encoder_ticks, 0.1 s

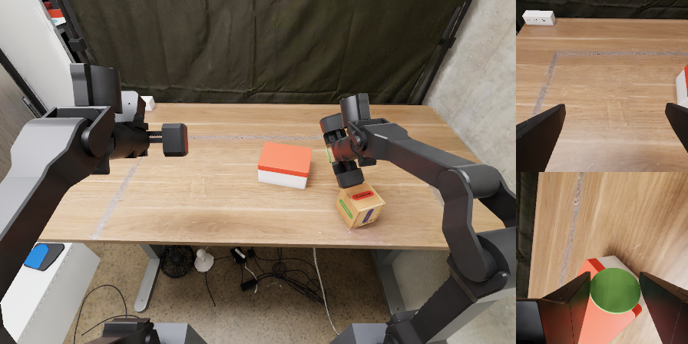R joints 9 98 74 -26 3 80, 458 -185 142, 66 5 -75, -71 -28 -64, 39. L joints 0 70 75 -44 -1 -1, 356 251 279, 78 1 -63, 1 -100 0, 86. Camera -57 16 618, 68 1 -73, 1 -100 -1
2146,3159,2895,1758,2080,2964,39,2046,2842,2897,1552,2040,2042,86

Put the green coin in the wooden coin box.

2128,3145,2900,1725,2062,3038,33,2046,2842,2897,1552,2040,2042,86
